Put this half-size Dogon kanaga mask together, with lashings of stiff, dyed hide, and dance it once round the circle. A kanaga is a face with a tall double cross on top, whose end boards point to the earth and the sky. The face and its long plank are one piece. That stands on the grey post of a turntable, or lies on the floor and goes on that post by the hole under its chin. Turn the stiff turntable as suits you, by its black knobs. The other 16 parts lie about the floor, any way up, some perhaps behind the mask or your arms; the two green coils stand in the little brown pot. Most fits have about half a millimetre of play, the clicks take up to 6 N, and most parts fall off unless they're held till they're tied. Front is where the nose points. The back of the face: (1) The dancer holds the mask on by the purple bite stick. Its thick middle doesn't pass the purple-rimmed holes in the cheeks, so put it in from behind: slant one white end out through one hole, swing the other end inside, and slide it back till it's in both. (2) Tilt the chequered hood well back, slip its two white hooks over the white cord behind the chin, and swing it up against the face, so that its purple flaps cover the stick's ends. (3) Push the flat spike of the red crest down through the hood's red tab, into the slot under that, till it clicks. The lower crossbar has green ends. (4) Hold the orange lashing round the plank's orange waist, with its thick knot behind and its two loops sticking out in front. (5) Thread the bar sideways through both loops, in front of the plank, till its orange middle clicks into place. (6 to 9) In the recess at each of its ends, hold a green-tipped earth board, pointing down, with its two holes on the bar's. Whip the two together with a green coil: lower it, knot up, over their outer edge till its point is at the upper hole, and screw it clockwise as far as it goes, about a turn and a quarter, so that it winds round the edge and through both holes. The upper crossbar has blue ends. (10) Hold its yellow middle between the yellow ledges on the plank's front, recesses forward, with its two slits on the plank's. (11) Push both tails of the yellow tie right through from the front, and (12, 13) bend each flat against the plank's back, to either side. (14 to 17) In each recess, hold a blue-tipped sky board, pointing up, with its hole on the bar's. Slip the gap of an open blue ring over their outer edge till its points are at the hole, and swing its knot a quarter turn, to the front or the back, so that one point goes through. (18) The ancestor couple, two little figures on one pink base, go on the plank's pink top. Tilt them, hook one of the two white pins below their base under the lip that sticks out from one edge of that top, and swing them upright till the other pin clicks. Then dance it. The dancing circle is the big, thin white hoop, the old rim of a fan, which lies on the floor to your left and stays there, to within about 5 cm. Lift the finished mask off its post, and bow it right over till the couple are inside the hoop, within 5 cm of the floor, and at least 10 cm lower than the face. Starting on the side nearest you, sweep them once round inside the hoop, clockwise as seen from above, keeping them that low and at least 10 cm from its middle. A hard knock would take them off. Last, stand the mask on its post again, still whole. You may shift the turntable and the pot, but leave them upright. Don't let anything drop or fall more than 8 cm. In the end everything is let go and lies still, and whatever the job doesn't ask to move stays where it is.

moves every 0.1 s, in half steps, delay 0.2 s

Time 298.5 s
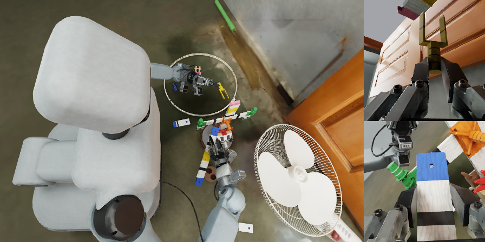C568 R533733331477523595581559506040e509684186 L546712382568452444570566527014e424699400

R354362511518456502490e516498514
R356356507522458500490e518500516
R414418496514474500490e510498510
R466468497506490500490e504500504
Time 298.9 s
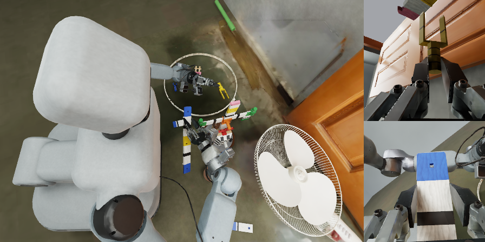C568 R504703338448508585573556539040e513684189 L546712382568452444570566527014e424699400

R494492500
hold
hold
hold
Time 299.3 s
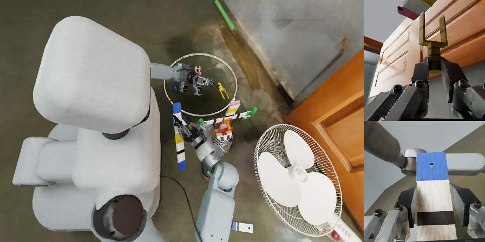C568 R496696338442504581569555547040e514684190 L546712382568452444570566527014e424699400

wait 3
R506494506502502500490e502500502
R522482522504510502490e502506508
R547462545510520506490e504514516
R569444563514528512490e504522524
R593436572516534518490e505528532
R619430574516542522490e503532536
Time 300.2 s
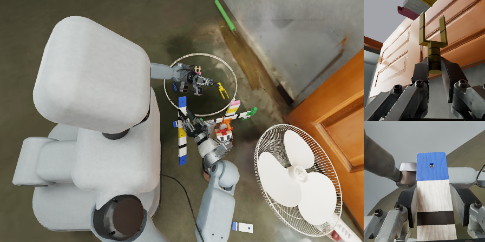C568 R503690344451498587572555542040e514686192 L546712382568452444570566527014e424699400

R641430569515548528490e501534540
R655434559513550536490e501534544
R663448547511550544490e499536546
R665468533509548548490e497536550
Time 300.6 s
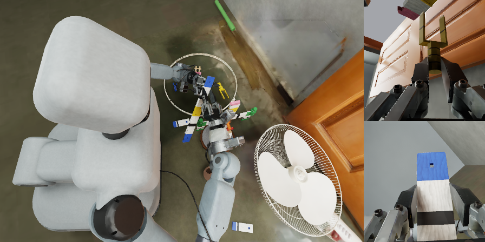C568 R530675359483482597571565525040e515692200 L546712382568452444570566527014e424699400

R658490521505544552490e495536550
R644512511501540556490e493534548
R622530506499534556490e491530546
R596544502499526554490e491528542
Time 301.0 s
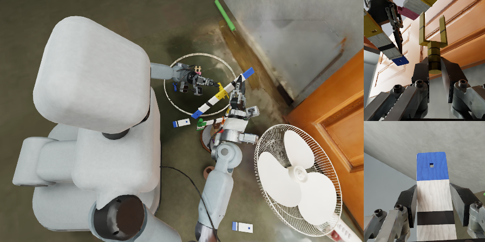C568 R563670365524479595547588507040e514699210 L546712382568452444570566527014e424699400

R572550501499520548490e491524538
R552548501499514540490e491518532
R532538501499510532490e494514524
R520524500498506518490e496508514
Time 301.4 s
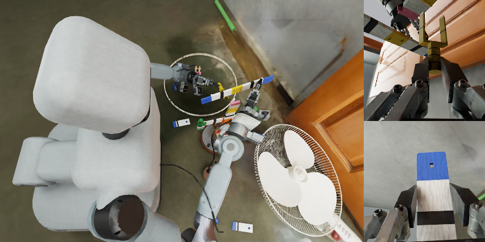C568 R581679366546494589512599500040e513704218 L546712382568452444570566527014e424699400

R508508500500502506490e498504506
R504504500
hold
hold
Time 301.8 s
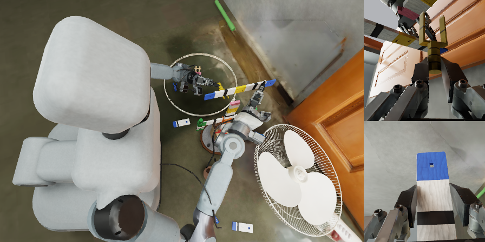C568 R584683366549500587501600500040e512706220 L546712382568452444570566527014e424699400

hold
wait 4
R500530498
R500560496
R498572498
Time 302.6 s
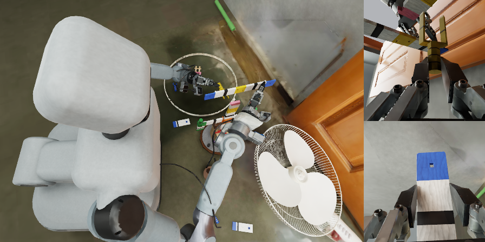C568 R584683366549499587501600500040e511706220 L546712382568452444570566527014e424699400

R498572496e496498486 L506500494500504500490
R498572496e498496486 L512500488500506502490
R500572496 L514502488502506502490
R500558494 L510502490502506502490
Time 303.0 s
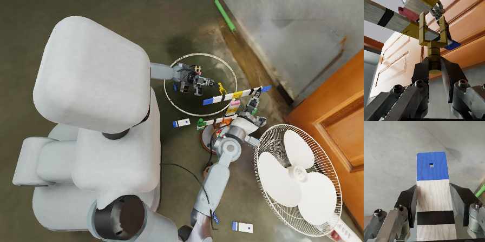C568 R584695366549499587501600501040e509707219 L547711381567452443570566526014e425699401

R496550494 L510502492500506502490
R496542494 L508504492500506502490
R496534496 L508504494
R498526496498498500490 L506502496500504500490
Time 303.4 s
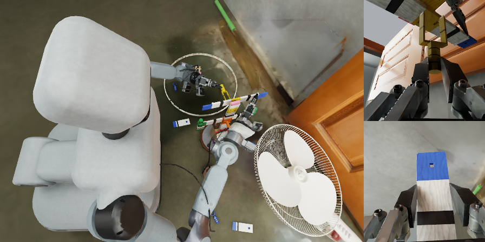C568 R584706365549499587501600500040e507708218 L549711378564453440571567523014e427699402

R498520496 L504504496e510494512
R496514492 L506504496500504502490e510492514
R494510490 L508504494
R492510488 L510502492502504502490
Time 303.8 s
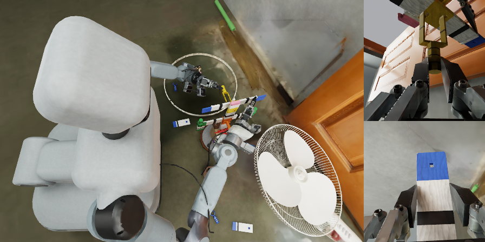C568 R584710364549500587500600500040e506709217 L550711377563452438571567521014e430699403

R490504488 L510502492502506502490
R492504492 L508502496
R494500498 L504504500
R496500502 L500504500
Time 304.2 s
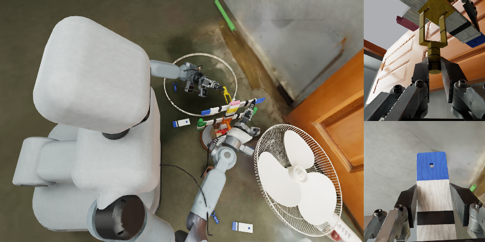C568 R583712361549500587500600499040e505709215 L551711375561453436571567519014e432699404

R496500500
R496500500
R496500500
R496500500
R496500502
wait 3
R496500498 L502502498
R492500496 L502502494
R494500494 L502502492
R498500494 L502500490
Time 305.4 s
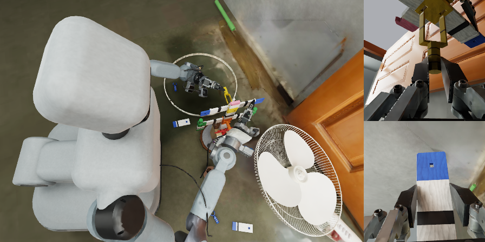C568 R582712361549500587500600499040e504709215 L552712375561454436571568519014e432699405

R502500494 L502498490
R502500494 L502498490
R502500496 L502500492
L500498496
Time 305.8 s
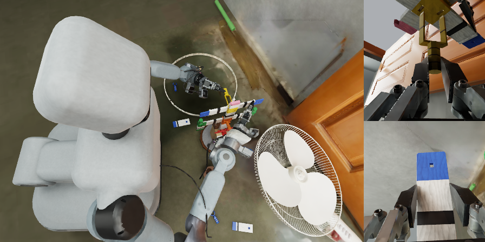C568 R582712360549500587501600499040e504708214 L552712374561454436571568519014e432699404

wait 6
L502500496
R502500500 L504500492
R502500500 L504498488
R502498500 L502498486
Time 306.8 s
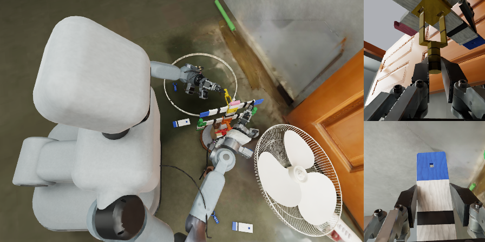C568 R582712360548500587500600499040e504708213 L552712373561454436571568519014e432700404

L502500486
L502502486
L502502484
L504500484
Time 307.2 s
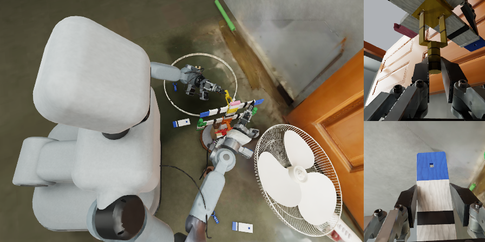C568 R582712360549500587500600499040e504708213 L553712371561454436571568519014e432700403

L504502482
L504502480
L506502476
L505502470e504500502
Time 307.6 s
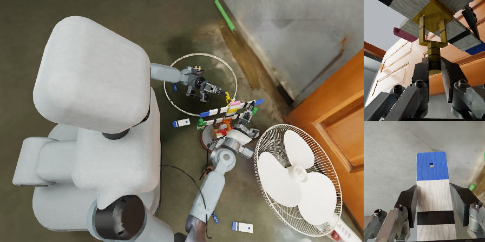C568 R582712360549500587500600499040e504708213 L554712368561453436571568519014e432701402

L507502468e504500502
L505500472
L504500478
L504500480
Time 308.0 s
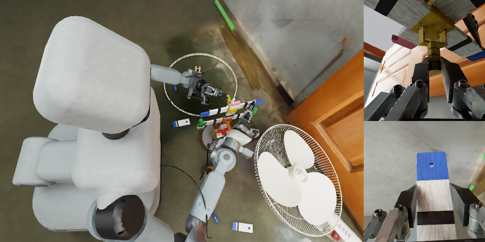C568 R582712360549500587500600499040e504708213 L555712364561454436571568519014e432701402

L504500480
L502500484
L502500484
L502500486
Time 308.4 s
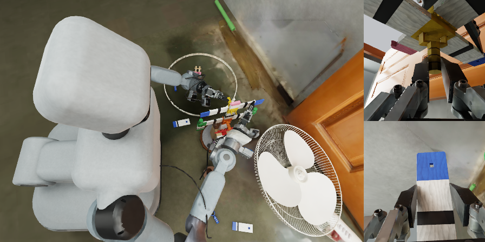C568 R582712360549500587500600499040e504708213 L555712361561454436571568519014e432702402

L502500490
L500500494
hold
hold
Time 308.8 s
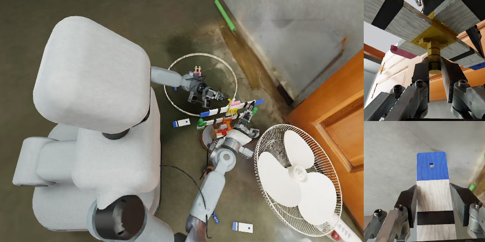C568 R582712360549500587500600499040e504708213 L556712360561454436571568519014e432702401

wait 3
L500502496
L500502496
L500500496
L500500496
L500502496
L500502496
L500500496
L500500496
L500502496
L500502496
hold
hold
R500500500500500500515
R500500500500500500515
R500500500500500500513
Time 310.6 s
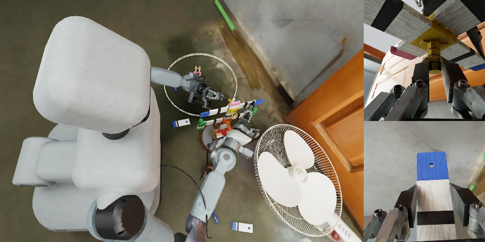C568 R582712360549500587500600499040e504708213 L556712359561454436571568519014e432702401

R500500500500500500505
hold
hold
hold
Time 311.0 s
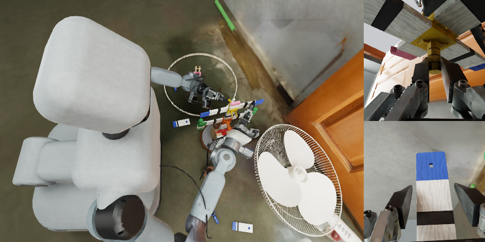C568 R582712360549500587500600499053e503708213 L556712359561454436571568519014e432702401

R490500480
R477500460
R469502449
R467498449500498500500
R463500449502492500500
R463502455502488500500
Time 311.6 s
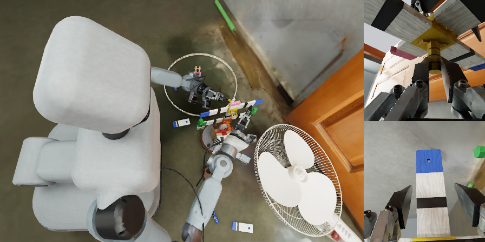C568 R578713352548501588501600499053e500707206 L556712359561454436571568519014e432702401

R469504461500490502500
R484500478
R486498482502494500500
R482500480502494500500
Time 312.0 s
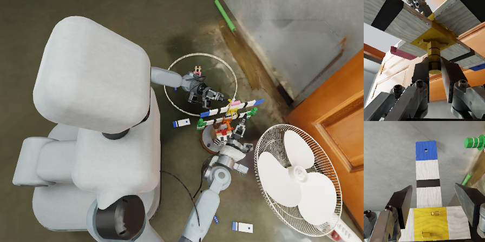C568 R571714344542501591500600499053e496703196 L556712359561454436571568519014e432702401

R486506478500496500500
R486502484500494500500e500484480
R488500486e502484482
R490500488500496500500
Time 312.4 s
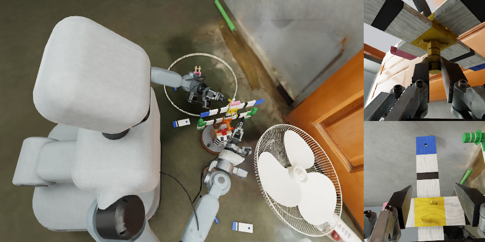C568 R568714340539500592500600500053e494701193 L556712359561454436571568519014e432702401

R488500490
R490502488500496500500
R490502490
R494502494
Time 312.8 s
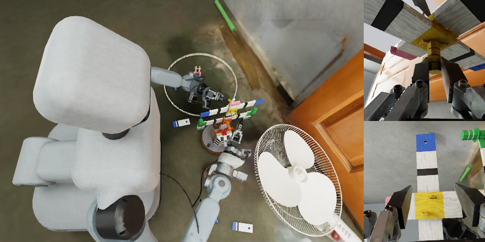C568 R566714338537500593500600500053e494699190 L556712359561454436571568519014e432702401

R496500500
R496500500
hold
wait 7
R500500500500500500460
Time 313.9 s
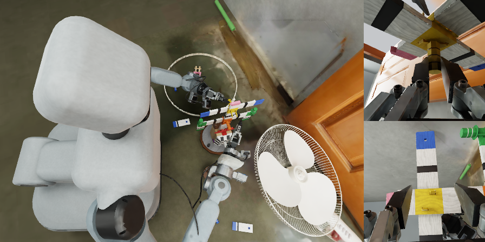C568 R565714337536500593500600500053e494698189 L556712359561454436571568519014e432702401

R500500500500500500460
R500500500500500500460
R500500500500500500476
R500500500500500500490
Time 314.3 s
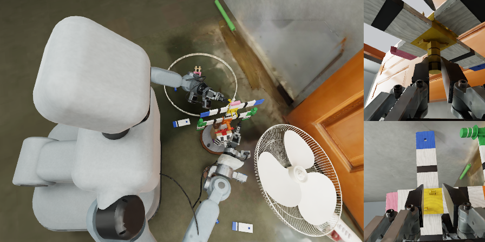C568 R565714337536500593500600500017e494698189 L556712359561454436571568519014e432702401

hold
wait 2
R494500514
R486500526
R483500532
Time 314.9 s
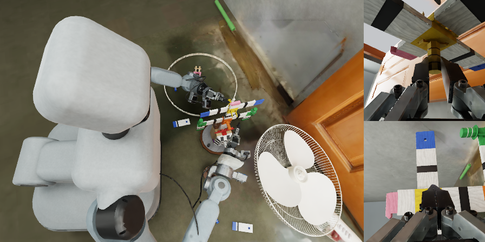C568 R565714337536500593500600500000e494698189 L556712359561454436571568519014e432702401

R483500532
R493500528
R500498524
R514500514
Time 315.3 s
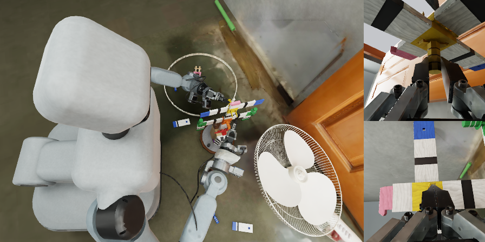C568 R562714343535500594500600500000e495701192 L556712359561454436571568519014e432702401

R524502508
R526502510
R524500512
R520500514
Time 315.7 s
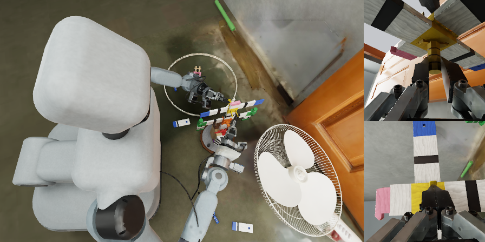C568 R563714346535500594500600501000e496702195 L556712359561454436571568519014e432702401

R516500514
R512500510
R510498510
R508498512
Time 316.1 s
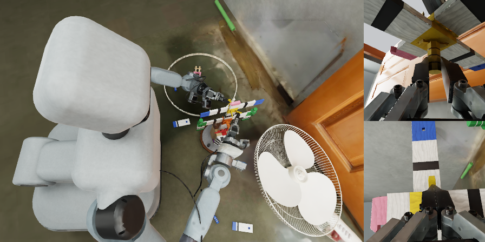C568 R566714349535500594500600500000e498703198 L556712359561454436571568519014e432702401

R506498514
R504498512
R504498508
R502498504
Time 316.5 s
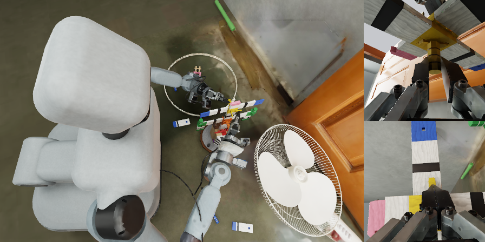C568 R567714351535500594499600500000e499704200 L556712359561454436571568519014e432702401

R502498504
hold
hold
hold
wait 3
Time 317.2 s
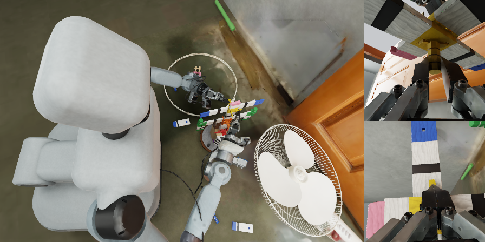C568 R567714351536500593500600500000e499704200 L556712359561454436571568519014e432702401

R494498488
R488494474
R481490470
R479488472
R478484478
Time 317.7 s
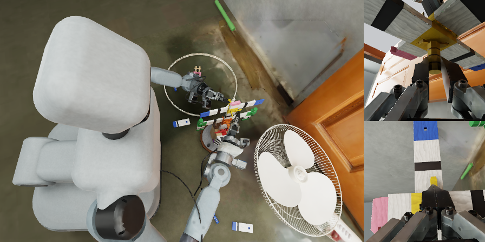C568 R565713349535500594500600500000e498703198 L556712359561454436571568519014e432702401

R480484480
R480490486
R480496488
R478498490
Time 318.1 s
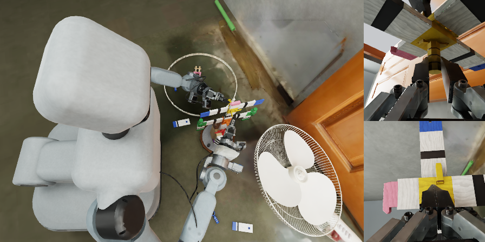C568 R561711345535500594500600500000e495701193 L556712359561454436571568519014e432702401

R476498492
R476500496
R476502498
R478502502
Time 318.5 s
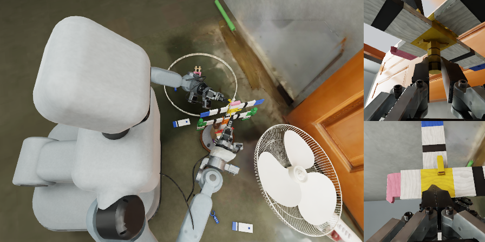C568 R557710344536500593500600500000e493700191 L556712359561454436571568519014e432702401

R480500506
R482500508
R484500510
R488500508
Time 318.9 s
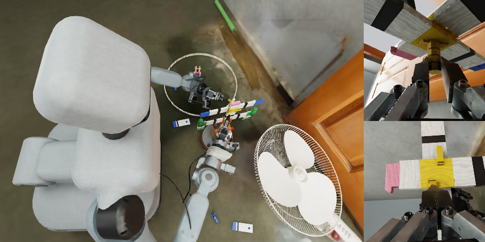C568 R554710344536500593500600500000e492701191 L556712359561454436571568519014e432702401

R492500508
R492502508
R492502510
R494502510
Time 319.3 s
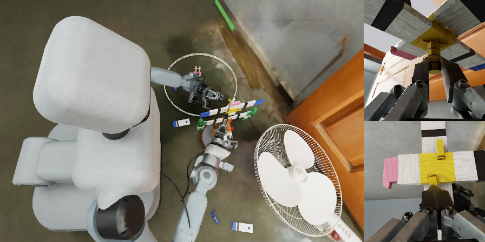C568 R552710346536500593500600500000e492702192 L556712359561454436571568519014e432702401

R496502506
R496502502
R496502502 L500502496
R496502502 L500502496
